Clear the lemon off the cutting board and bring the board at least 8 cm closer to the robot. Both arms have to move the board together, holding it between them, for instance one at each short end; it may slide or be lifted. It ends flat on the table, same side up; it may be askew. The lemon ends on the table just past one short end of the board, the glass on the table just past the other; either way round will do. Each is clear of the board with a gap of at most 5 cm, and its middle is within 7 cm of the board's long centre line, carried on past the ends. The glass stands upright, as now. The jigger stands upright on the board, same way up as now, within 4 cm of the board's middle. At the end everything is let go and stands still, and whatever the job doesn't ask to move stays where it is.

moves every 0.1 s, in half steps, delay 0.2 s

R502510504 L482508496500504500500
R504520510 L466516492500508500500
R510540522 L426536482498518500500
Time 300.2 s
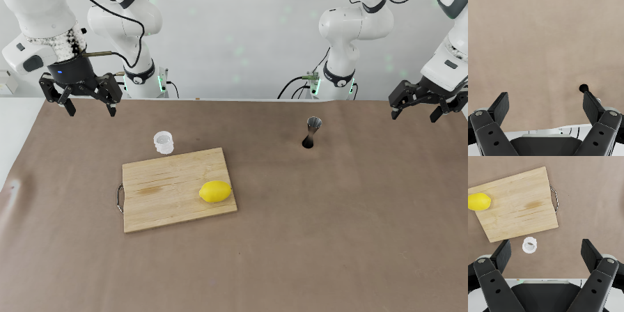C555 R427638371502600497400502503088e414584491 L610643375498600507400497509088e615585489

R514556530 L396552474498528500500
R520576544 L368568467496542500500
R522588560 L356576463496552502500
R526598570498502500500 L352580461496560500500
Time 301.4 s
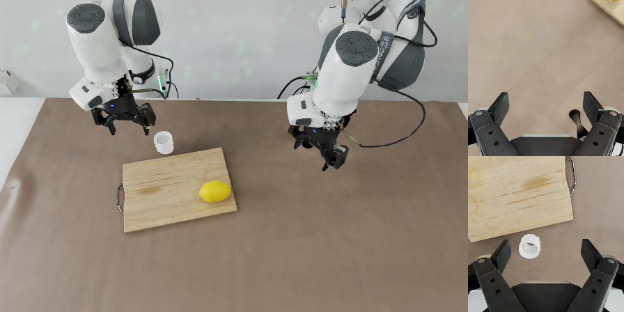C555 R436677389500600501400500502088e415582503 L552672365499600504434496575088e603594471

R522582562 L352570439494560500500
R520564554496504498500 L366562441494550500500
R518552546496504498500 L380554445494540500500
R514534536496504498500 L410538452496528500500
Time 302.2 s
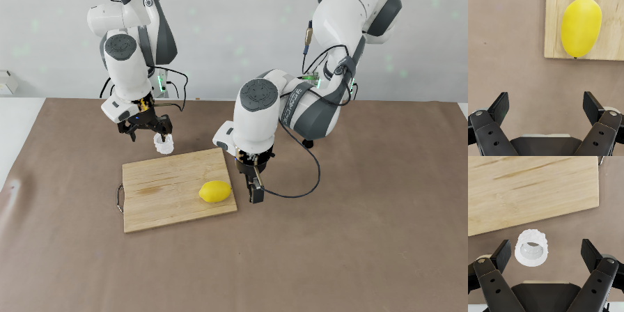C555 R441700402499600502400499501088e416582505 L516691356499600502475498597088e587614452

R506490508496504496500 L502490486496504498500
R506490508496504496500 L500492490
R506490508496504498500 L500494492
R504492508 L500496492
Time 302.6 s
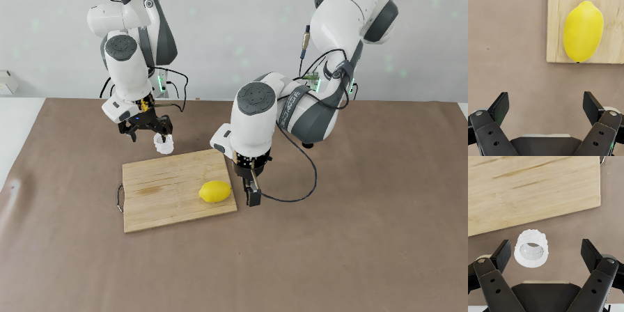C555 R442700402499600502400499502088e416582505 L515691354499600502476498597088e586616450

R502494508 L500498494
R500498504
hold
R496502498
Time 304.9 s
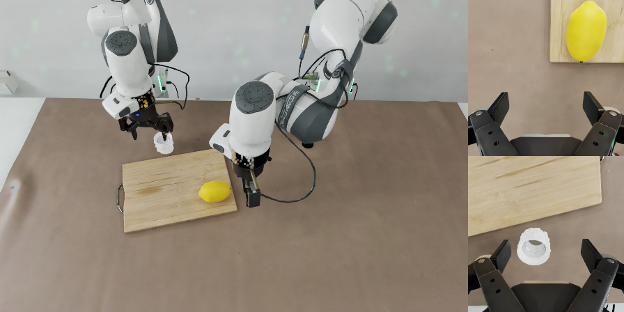C555 R442699403500600500400500504088e416582507 L514690353500600500477500597088e586617450

hold
R504504512 L482508512
R510508522 L462514524
R520520544 L424530544
R528530564 L394544560
R530546568 L384560561
R526554566 L390572552
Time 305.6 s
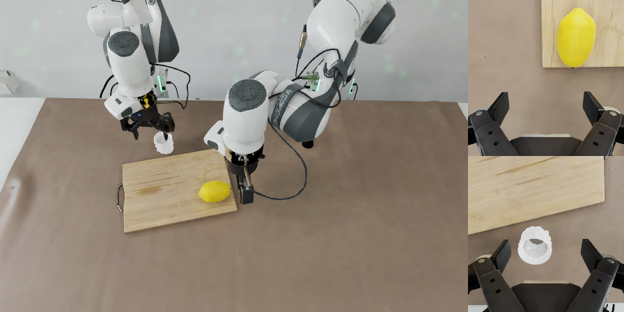C555 R444701405500600501400500503088e416582507 L509691357500600501479499598088e584617450

R516560550 L424594530496494500500
R508562536 L456610510498494500500
R504554524 L482602496498494500500
R504546516 L496588490498494500500
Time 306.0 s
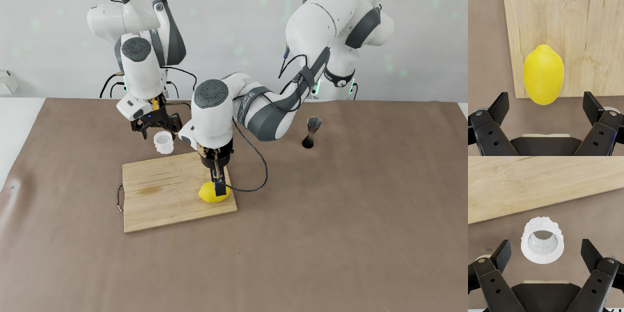C555 R447709411499600501400499501088e417582507 L494702366501600502481499598088e578621451

R506536512 L498558488496492500500
R506528510 L500536490496492500500
R506520510 L500518492494492500500
R506516510 L500512492494494500500
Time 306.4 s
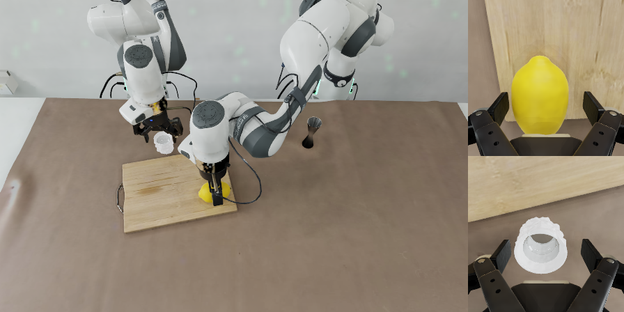C555 R447715413500600501400500502088e417582505 L493714366500600503481497598088e576626449

R504512510 L500510494494494500500
R504508510 L502510494496494500500
R504508510498502500460 L502508496496494500460
R504506510498502500460 L502506494496494500460
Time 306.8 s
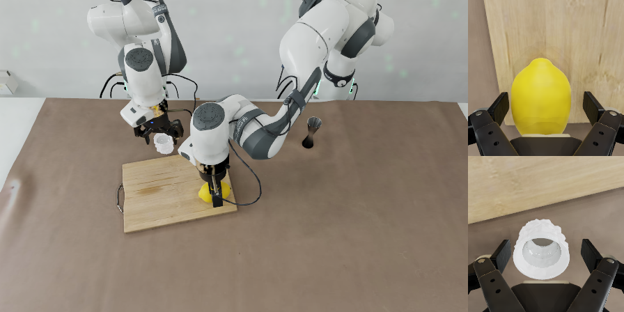C555 R447717413500600501400500502088e417582503 L492716366500600502481498598088e576626449

R504506510498502500460 L502506494496494500460
R504506510498502500460 L502506496496494500460
R502504510500502500460 L502506496496494500460
R502504510500502500460 L502504498498496500460
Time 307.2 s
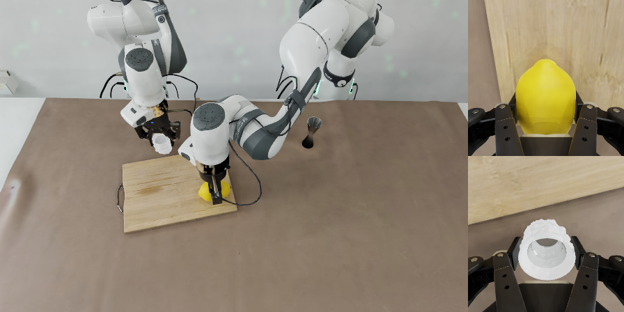C555 R447717413500600500400500502065e417582503 L492716366500600502480498598059e576626449

R502504510500502500460 L504504498498498498460
R502504510 L504504498
R502504510 L504504498
R502504510 L504504498
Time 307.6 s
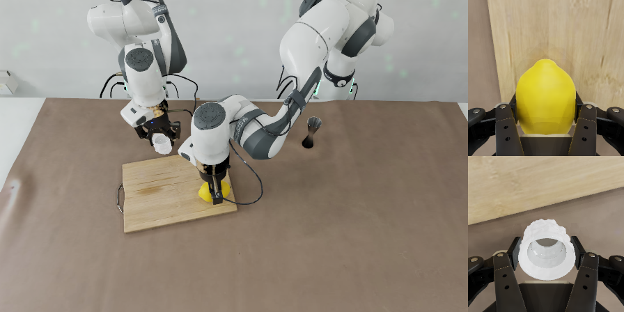C555 R447717413500600500400500503065e417582503 L492716366500600501478499598058e576626449

R502504510 L504504498
R502488510 L504492498
R502472510 L504480498
R496450510 L506464504
R490428508 L508450512
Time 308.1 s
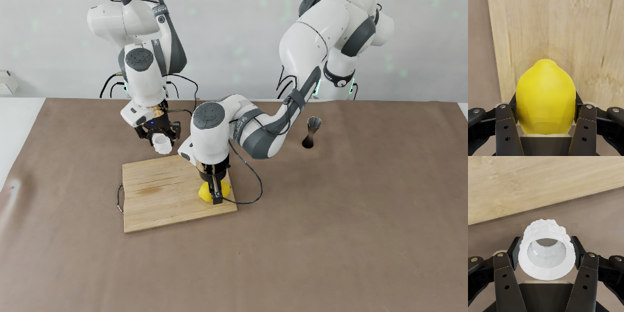C555 R447717413500600500400500503065e417582504 L492716366500600501478499598058e576625449

R482422504 L506448520
R480424502 L508452528
R484442502 L508464528
R488460504 L508476524
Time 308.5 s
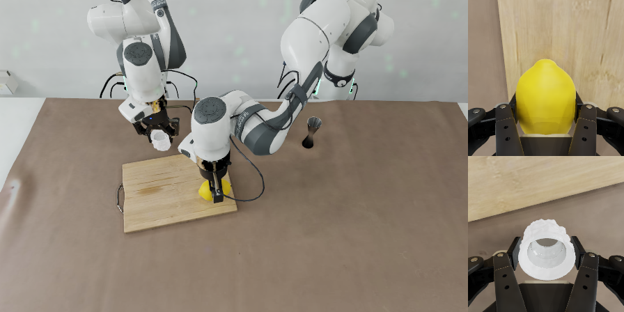C555 R446712413500600500400500503065e417582507 L493712365500600499478501598058e577623450

R494472504 L506484520
R494478504 L504488516
R494480504 L502488514
R496480504 L498490510
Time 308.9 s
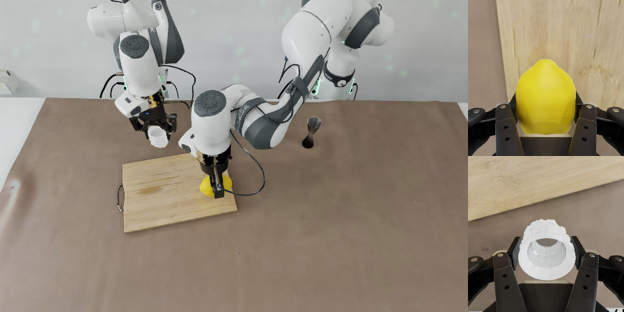C555 R445709413499600500400499504065e416582511 L494710367501600499478502598058e577621451

R496480502 L496492508
R498482500 L494496506
R500488500 L494500506
R502496502 L496500504
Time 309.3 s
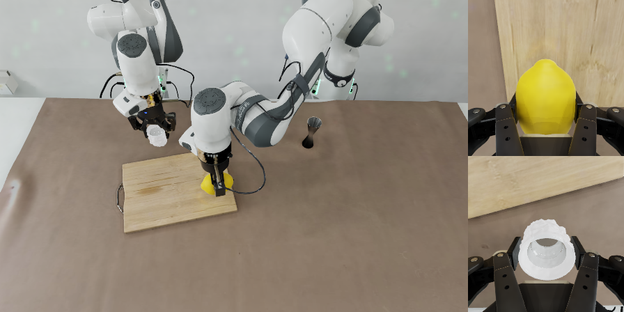C555 R444707413500600501400500504065e416582512 L495708368502600499478501598058e578620452

hold
R502504500
R500504500
R500504500
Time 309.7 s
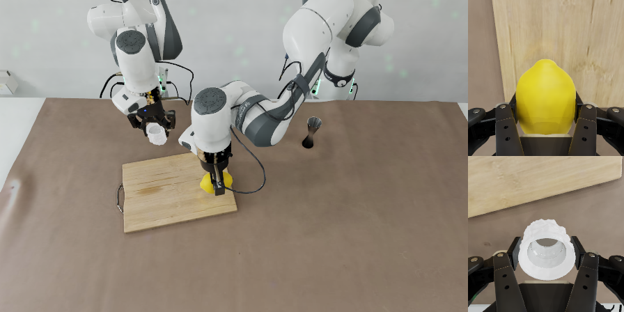C555 R445706413500600500400500503065e415582513 L494708368501600500478500598058e578620452

R500504500
R500504500
R500504500
R500504500
R500504500
R500504500
R500504500
R500504500
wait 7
R490500494 L506502516
R478500492 L514502534
R456500488 L532500574
R436500484 L550496608
R408500480 L569490638
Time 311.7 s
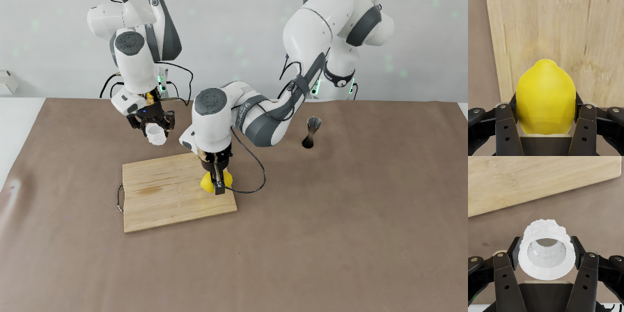C555 R443706413501600501400501504065e415582513 L494709370501600501479499598058e579618453

R390502478 L585488656
R378502479498496504490 L593488666496494498490
R374502479498494504490 L597490666494492498490
R376502479498494506490 L595490664494492498490
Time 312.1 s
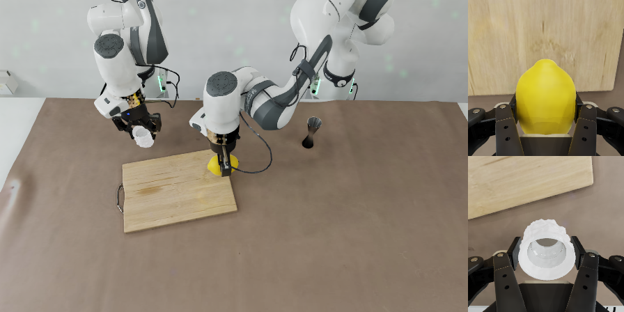C555 R432706410503600501400503505065e414582512 L500709388499600503481497598058e585605462

R380504479498494506490 L593492662494492498490
R394512478498494506490 L589492654494492500490
R408518476498494506490 L585494646494492500490
R430530480498494508490 L571508618492494500490
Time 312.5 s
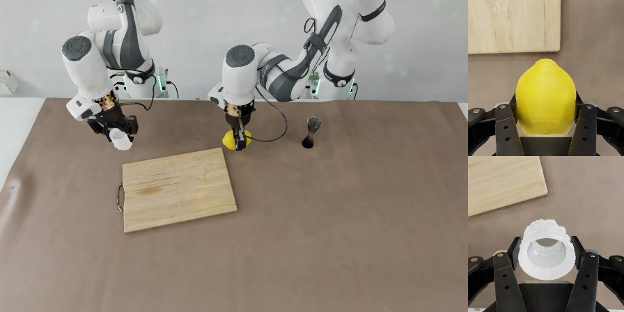C555 R415706408503600501400503505065e412582511 L511710413500600503481497598058e594592479

R448538482500494508490 L558520590492496500490
R466538486500494508490 L536530552494496502490
R478534490500494506490 L518534526494496502490
R482528492500494506490 L502528508496496502490
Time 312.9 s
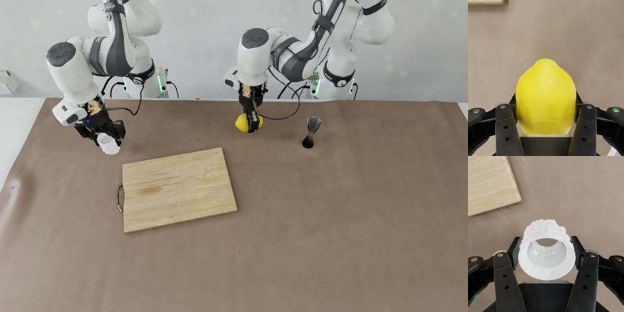C555 R406710406503600500400503505065e411582507 L521712431501600502480498598058e599586494

R482522494500494506490 L492520500496496502490
R484516494498494506490 L488514496
R484514494498494506490 L486514494
R484512496498494506490 L484514492
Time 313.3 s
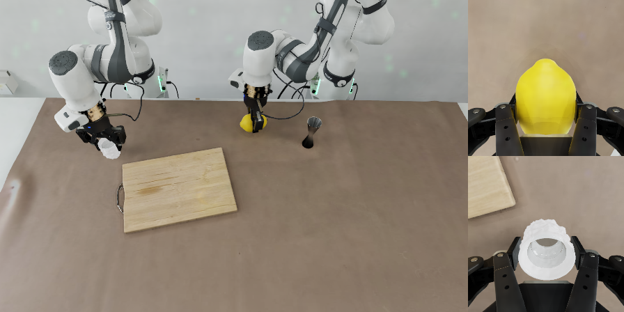C555 R406715406503600501400503505065e411582503 L524717434501600501480499598058e600585496

R484512498498494506490 L484514492
R484512500500494506490 L486514492
R486510500500494506490 L486512490
R486510500498494506490 L486510490
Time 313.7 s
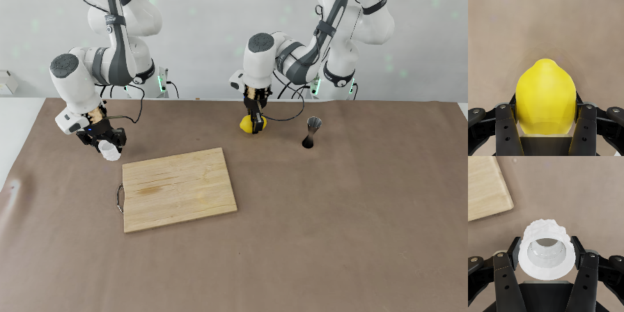C555 R405717405503600500400503505065e411582501 L524719434500600502479498598058e599586495

R486510500498494506490 L488510490
R486508500498494506523 L488506490496496500530
R486506500498494506523 L488504490496498500530
R486504500498494506523 L488502490496498500530
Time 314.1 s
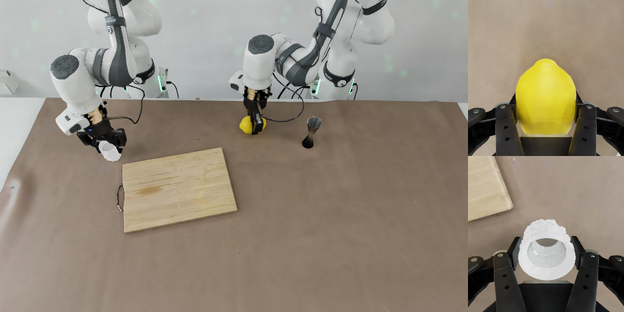C555 R405717405503600500400502505065e411583500 L524720434500600502479498598058e599586494

R486504500498494506517 L488500490496498500523
R486484502500494506500 L488478490496498500510
R486466502500494506500 L488454490
R492442488500496506500 L486418478
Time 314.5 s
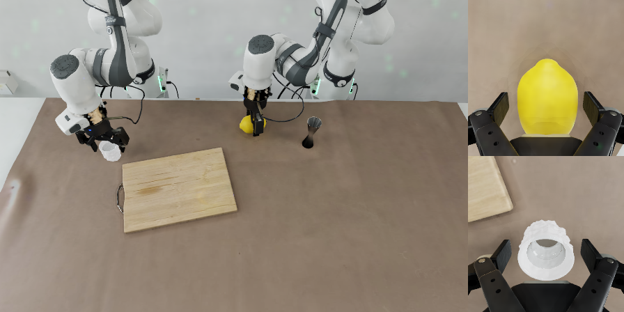C555 R405717405502600500400502505087e411582501 L524720434500600502479498598088e599586494

R498420476500496504500 L486386468496500500500
R514430446500500506500 L480388436496510500500
R530448418500502506500 L476402406496522500500
R549480386502510506500 L467442364500538500500
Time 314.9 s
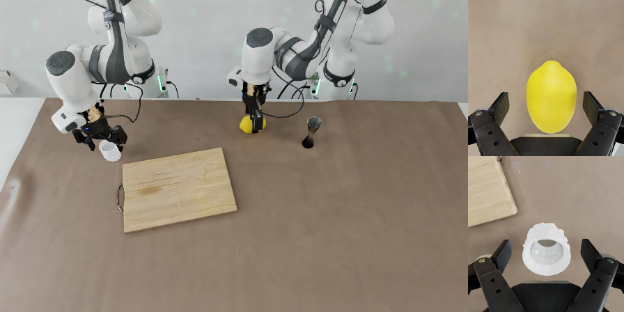C555 R405711402503600499400503505087e411582501 L522711432500600501479499598088e600585496

R563508362504514504500 L461478330500552500500
R567530342506518504500 L453516304502564498500
R569542330508520504500 L447544292502572496500
R567544326508522504500 L441560288502574496500
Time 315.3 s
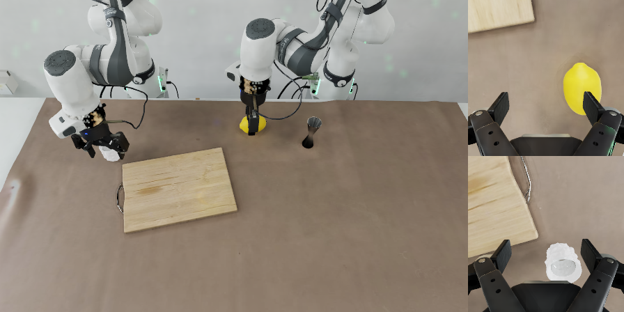C555 R413705387502600496401502510087e412584494 L520700415498600499499501600088e600587492

R567538324508522504500 L439562286502576496500
R565534328506520504500 L439558288500572496500
R563528332506520504500 L441552288500566496500
R553532354504514506500 L449552308498552496500
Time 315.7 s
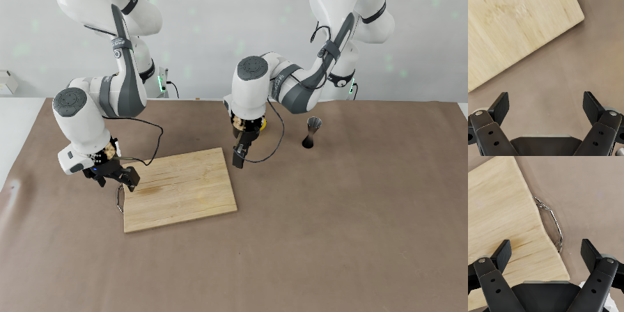C555 R424710363502600498402503522087e415592471 L514706388498600501537500593088e593598468

R543536374504510506500 L455556328498540496500
R526542414502506506500 L465560378496524496500
R512544444502504506500 L474560418494512494500
R500528472502502506500 L482542452494506492500
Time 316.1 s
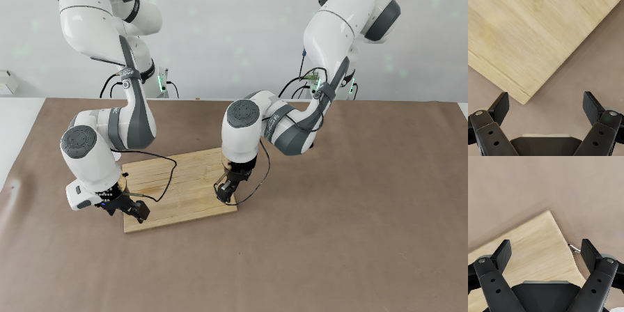C555 R432715343503600499404503529087e418604454 L508713363497600503561500580088e587616450

R496510486502500506500 L492520470494504492500
R496496492500500506500 L498502476492502492500
R496490494500500506500 L504496478492502492500
R496492498500500506500 L506498480492502490500
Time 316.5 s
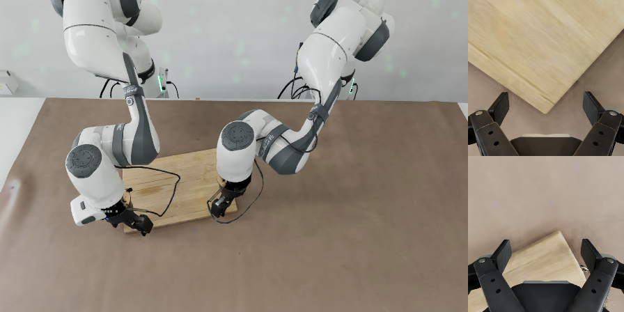C555 R434721338503600500405503530087e419611449 L505720358496600504563500578088e584626444

R496494498502500506500 L506502482494502490500
R498496500 L502502486494500492500
L498506488
L498508492
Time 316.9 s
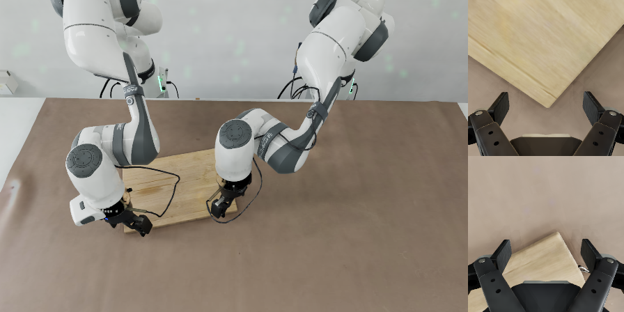C555 R433720338501600500405501530087e419611449 L505719357499600501564500577088e583626444

L500506496
R498504498
R498504498
hold
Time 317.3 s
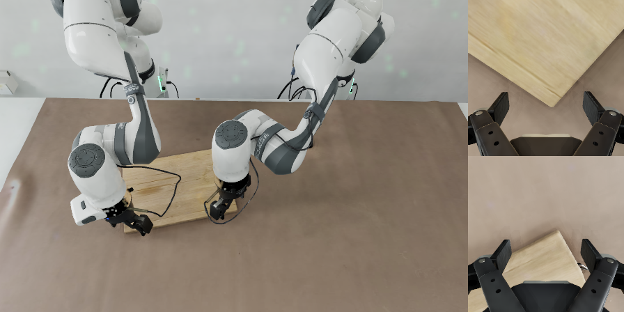C555 R433719338500600500405500530087e419611449 L505720355500600500564500576088e582628444

hold
hold
hold
hold
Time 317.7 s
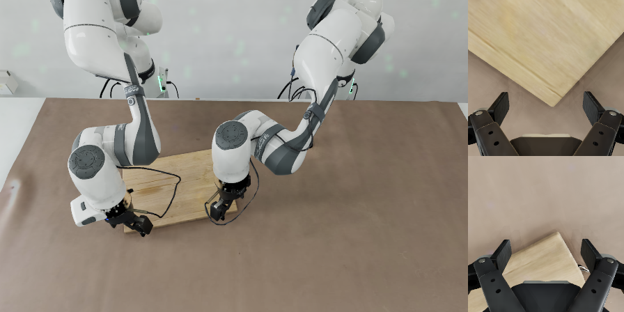C555 R433720337500600500405500530087e419611448 L505720355500600500563500577088e582628444

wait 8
R500510502 L502510504
R500526504 L502522504
R500534502 L502532502
R500540502 L502534500
R500534498 L498534496
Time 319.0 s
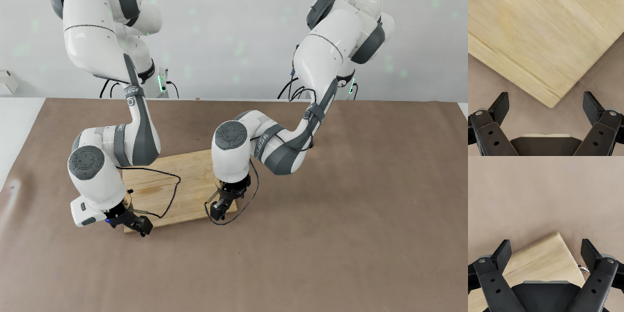C555 R433721338500600501405500530087e419612448 L505721356501600500563499577088e582628444

R500530496 L498536492
R500526498 L496536490
R502520498 L496536490
R504518502 L492536492
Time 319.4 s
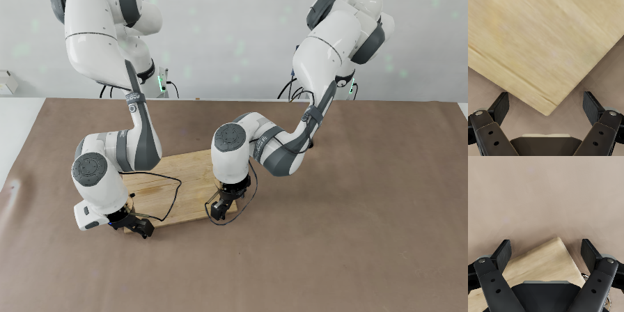C555 R433726338500600502405500530087e419613446 L505723357502600501564498577088e582628444

R506518508 L490536492
R508520512 L486532496
R510522518 L482534500
R512522524 L478534504
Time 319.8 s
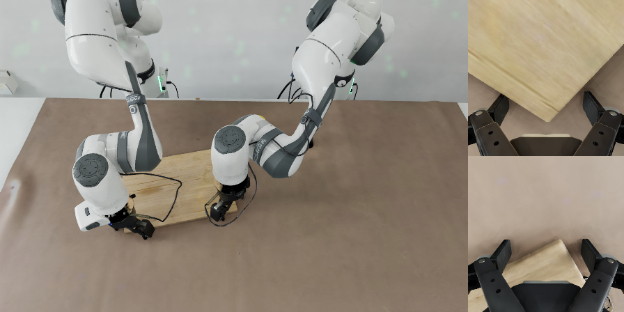C555 R433726338500600501405500530088e419614446 L505725357501600501564499577088e581629444

R514520530 L474538506
R516514534 L474534506
R520510538 L470530506
R524510548 L472530518
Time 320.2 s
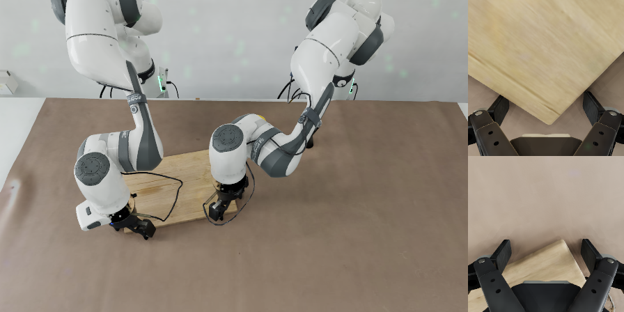C555 R434726338500600500404500530088e419613447 L504725357502600500563499578088e581629444

R528508558 L474528530
R528506570 L480528546
R530504582 L492528560
R532506594 L500524574
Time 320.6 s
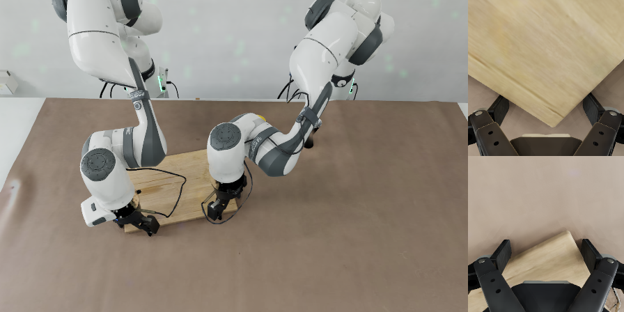C555 R436726341500600500404500529088e420611448 L503725358502600499563500578088e581628445

R538504600 L504520582504502504500
R538506600 L504514582506502504500
R536510598 L504518580506500506500
R530510594 L500512574504498506500
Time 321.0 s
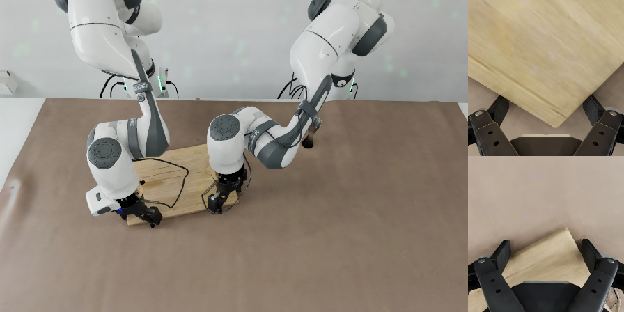C555 R437726348499600499404500529088e420606453 L504725365503600498564500577088e582623447

R526514592 L496510570504498508500
R522518592 L494514568504498508500
R520514592 L490516568504498508500
R516512592 L488514566504498508500
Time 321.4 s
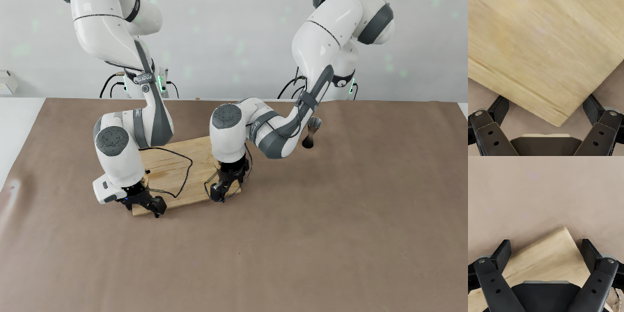C555 R439726355499600499404500529088e420602457 L505725373503600498564499576088e584616451

R512514594 L486512566506498508500
R510518594 L482510566506498508500
R508522594 L480508566506498508500
R504520594 L478512566506498508500
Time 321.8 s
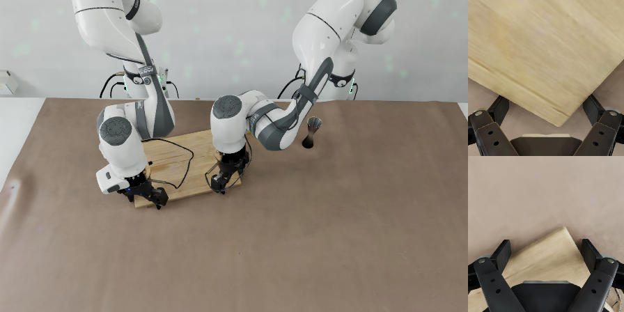C555 R440726362499600499404500529088e420599461 L505725380504600498565499576088e586612454

R502518594 L476508566506496508500
R500522604e498466552 L476510566506498508500
R497520616 L474512568506498508500
R495516614504504498500 L474512570506498508500
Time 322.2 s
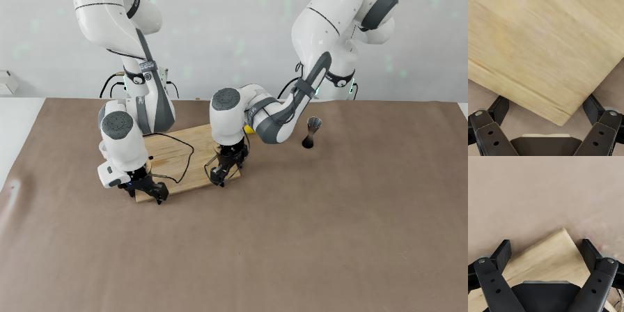C555 R439726366499600498404500528088e419596465 L504725386504600498565499576088e586609456

R494512604504504498500 L474514564504496508500
R498516588504504498500 L476512552504496508500
R500520578504504498500 L476514544504496508500
R502522570504504496500 L476512538504496508500
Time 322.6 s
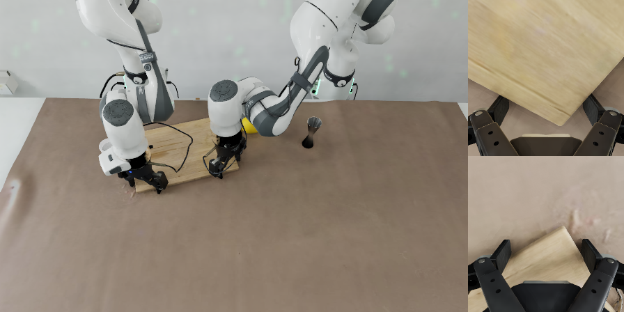C555 R438726375499600498404499529088e419593470 L503725394504600498565499576088e586607459

R502520568504504496500 L476512538506496508500
R502518566504504498500 L476510536506496508500
R500512568506504498500 L476508538506498508500
R500512570506504498500 L476508540506498508500
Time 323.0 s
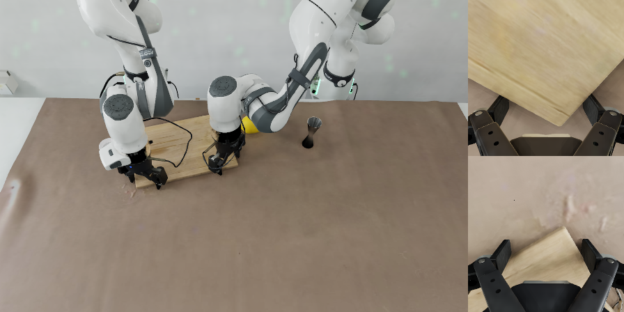C555 R437726378499600498404500529088e418591473 L503725397504600498565499576088e586605461

R502514564506504498500 L476512536506496508500
R502514558504504496500 L478512530506496508500
R504512552504504496500 L478506524506496508500
R504512548504504496500 L480506520506496508500
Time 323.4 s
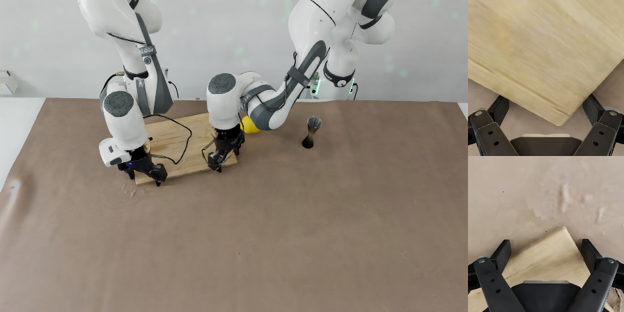C555 R437726381499600498404499529088e418590475 L502725399504600498565499576088e587605461

R506510546504504496500 L480504520506496508500
R500500500500500500500 L500500500500500500500
hold
hold
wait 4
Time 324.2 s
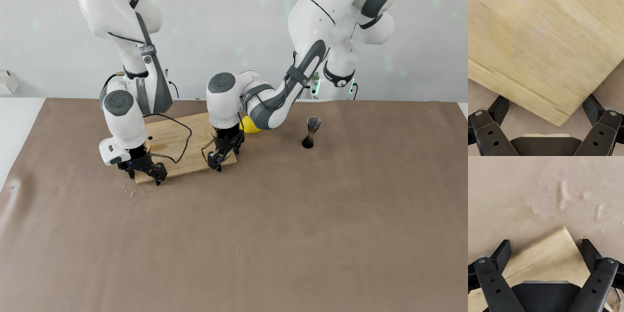C555 R436726382499600498404499529088e418590475 L502725400504600498565499576088e586604462

hold
hold
hold
hold
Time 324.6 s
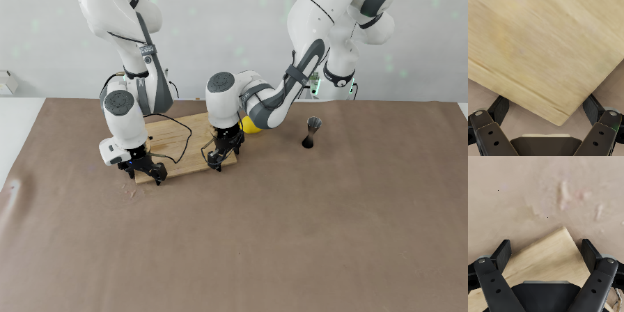C555 R436726382498600498404499529088e418590475 L502725400504600497565499576088e586604462

R496494492 L508494496
R490486484 L516486490
R490472484 L518466492
R490458488 L516448494
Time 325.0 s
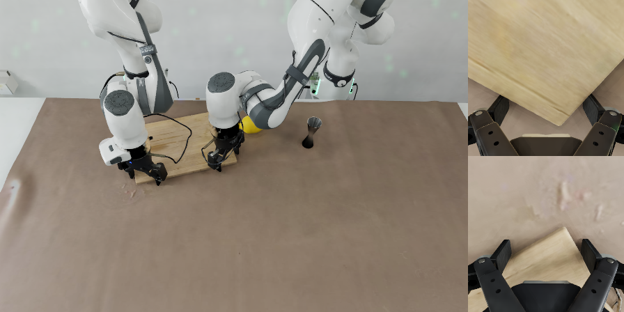C555 R436726381498600498404499529088e418590475 L502725399504600498565499576088e586604462

R474436496 L540424504
R458414504 L562406512
R422402512 L604400524
R394396518 L638402535502504502500
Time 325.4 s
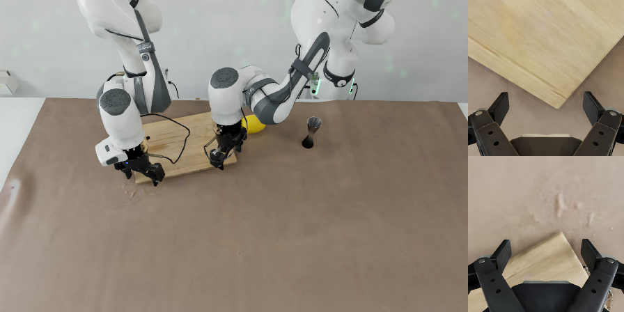C555 R435721379498600498404498529088e418589477 L505719398504600498564499577088e588601466

R372400523500502494500 L662408543
R362406525502502494500 L674414547502504502500
R362414525502502494500 L674416549
R366416523500500494500 L670418549500502502500
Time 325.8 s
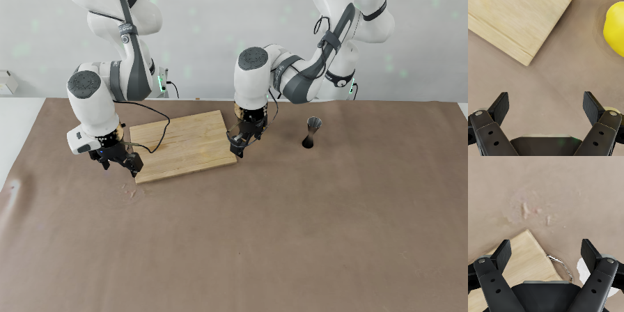C555 R419707379497600499404497528088e414586485 L522705401502600500564499577088e597591479

R374420521500500494500 L670426547
R380422519500500494500 L668434547
R396430516500502494500 L654452543498504502500
R410438514500502494500 L636466539
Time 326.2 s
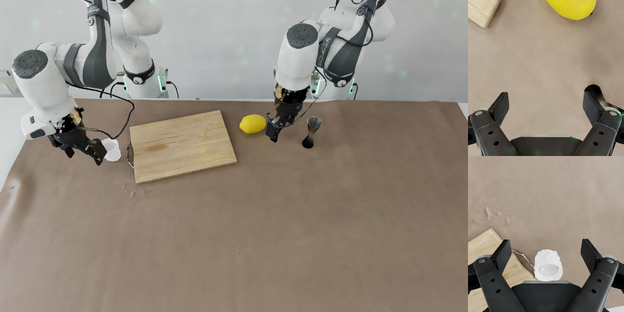C555 R397695381498600500404498528088e410584491 L547693407501600502564498577088e606584501

R436454512 L602482532
R456466510 L574490524
R480480508 L542496514
R494488508 L520498508
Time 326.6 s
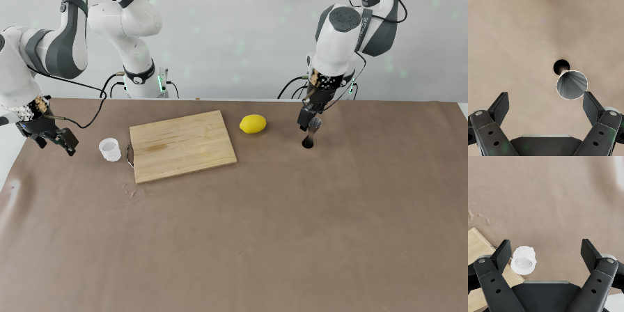C555 R383686382498600501404498529088e408584494 L567687412500600501564500577088e610583516

R500492508 L510498502
R502494508 L506498500
R500494508 L506496500
R500494506 L504496498
